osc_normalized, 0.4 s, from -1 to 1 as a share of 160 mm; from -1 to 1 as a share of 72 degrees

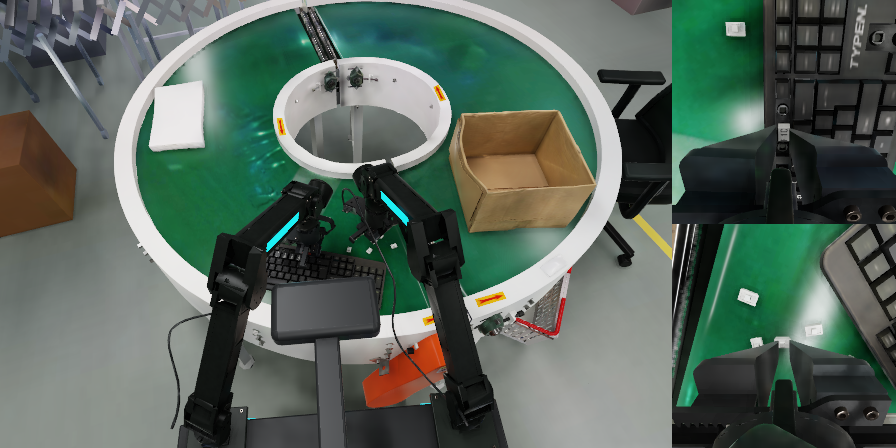R 449 -123 24, -1 -1 -100, -59 81 0, 10. L 411 42 36, 3 -3 -100, -97 25 -4, 9. Camera -143 -8 961, 57 -1 -82, -6 -100 -3

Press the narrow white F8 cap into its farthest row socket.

[0.003, 0.001, -0.029, 0.000, 0.000, 0.000, 0.78, 0.001, -0.003, -0.012, 0.000, 0.000, 0.000, 1.00]
